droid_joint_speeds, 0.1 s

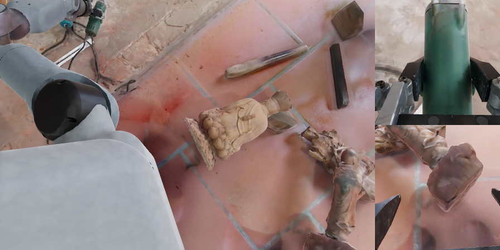R joints -95 58 41 107 25 -21 -16, 418 -331 236, 79 21 -58, 26 -97 1, 101. L joints 123 -36 -61 -57 -91 26 3, 25 850 143, 23 38 -90, 85 -53 0, 49. Camera 127 14 1195, 9 23 -97, 94 -34 0

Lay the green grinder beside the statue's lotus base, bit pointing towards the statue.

[0.00, 0.00, 0.00, 0.00, 0.00, 0.00, 0.00, 0.00, 0.42, 0.09, 0.02, -0.31, 0.55, -0.38, 0.62, 0.94]
